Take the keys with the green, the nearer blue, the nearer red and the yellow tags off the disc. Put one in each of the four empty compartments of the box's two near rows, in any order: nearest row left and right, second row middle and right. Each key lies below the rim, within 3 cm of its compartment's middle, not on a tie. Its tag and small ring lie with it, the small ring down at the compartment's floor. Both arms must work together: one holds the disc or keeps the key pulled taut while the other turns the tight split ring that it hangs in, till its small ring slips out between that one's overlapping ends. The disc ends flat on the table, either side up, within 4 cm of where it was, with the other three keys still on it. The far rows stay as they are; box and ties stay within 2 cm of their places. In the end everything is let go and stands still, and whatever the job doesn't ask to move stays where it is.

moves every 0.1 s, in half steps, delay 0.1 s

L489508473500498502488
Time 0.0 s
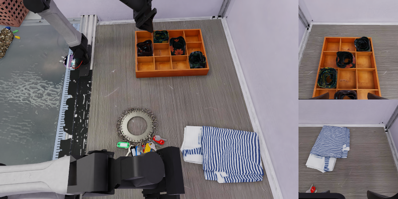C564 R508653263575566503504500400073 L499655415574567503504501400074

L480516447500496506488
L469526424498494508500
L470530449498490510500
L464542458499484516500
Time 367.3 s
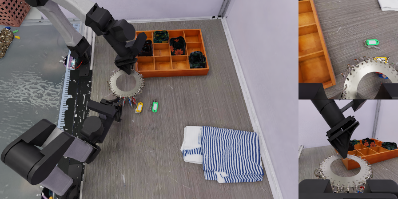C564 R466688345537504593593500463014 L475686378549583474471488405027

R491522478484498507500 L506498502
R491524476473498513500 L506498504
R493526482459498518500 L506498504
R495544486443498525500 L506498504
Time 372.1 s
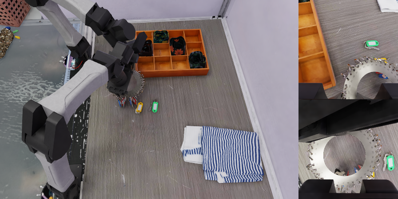C564 R467683346510596528595500467011 L476685378550582474471488405027

R493516478488498503500
R491516478488498503500
R491516478488498505500
R491516478488498505500
R491516478488498505500
R489516479488498505500
R491516480488498505500
R491516480488498505500
R491516480488498505500
R491516480488498505500
R491516480488498503500
R493512482490498504500
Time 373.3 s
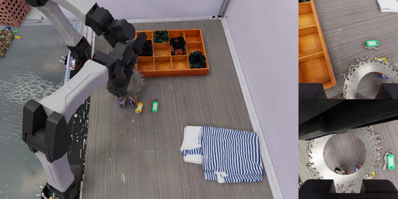C564 R467684345509596526595500468011 L476685378550582474471488405027

R495508488494500502500
R496506490
R496506492
R496506492
R496506492
R498506492
R496506492
R496506492
R496506492
R496504492
R496504494
R496504494
R496504494
R496504494
R496504494
R498504494
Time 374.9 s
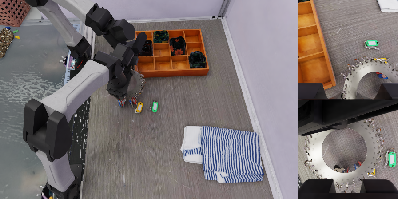C564 R467685343508597523595500468011 L475685378550583474471488405027

R498502496
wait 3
R500500502
R502502504
R502504508
R504506510
R503508512
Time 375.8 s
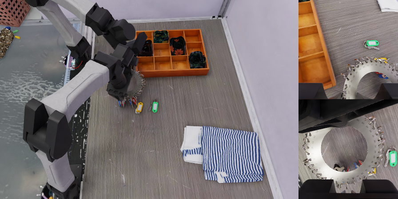C564 R466686343508597522595500468011 L475685378550583474471488405027

R503508514
R505502514
R505498514
R505496514
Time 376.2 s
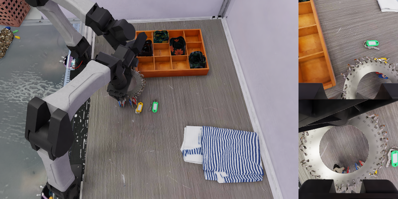C564 R466687343507598521595500468011 L475685378550583474471488405027

R505496514
R505496514
R505496514
R505494514
R505494512
R504494508
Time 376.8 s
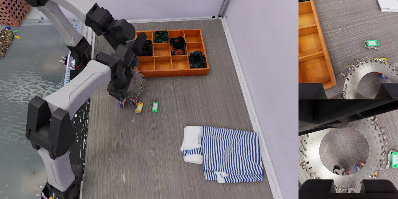C564 R467687344507597521595500469011 L475685378550583474471488405027

R502498504
hold
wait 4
R500498502500500500488
R500498500500500500488
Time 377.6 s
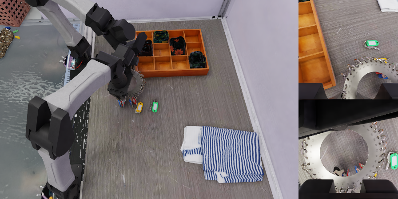C564 R467687344508597522595500469006 L476685378550583474471488405027

R500496500 L498502502
R502494502502500500500 L496504502502502502490
R504490510512502495500 L494506504
R507486518524504491499 L492508504
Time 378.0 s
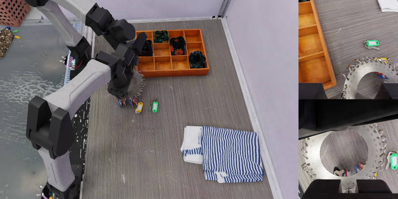C564 R467687344508597522595500468001 L476685378550583474471488405027

R509482522535506488499 L490510506504502504490
R511470525545506484499 L490508502504502504490
R511462523551506480499 L490504502
R511460525555506479499 L492504502
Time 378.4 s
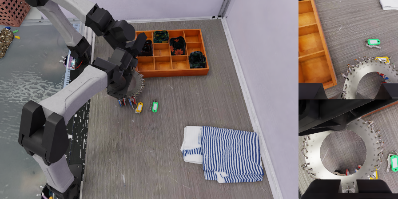C564 R466689345512594531594499466001 L475686379550583475471489405027

R513458527557504479499 L492504502
R513460529559502479499 L492504502
R515462531559500479499 L492504502
R517460531561500479499 L492504502
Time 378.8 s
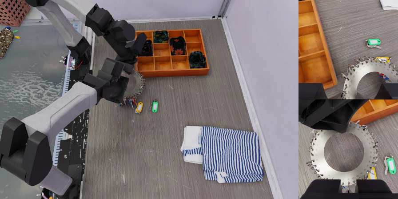C564 R466688344521585549593498464001 L475686379550583476471490405027

R517456531561500479499 L492504502
R517454531561498477499 L492504502
R517450531563498477499 L492504502
R517446529563498475499 L492504500
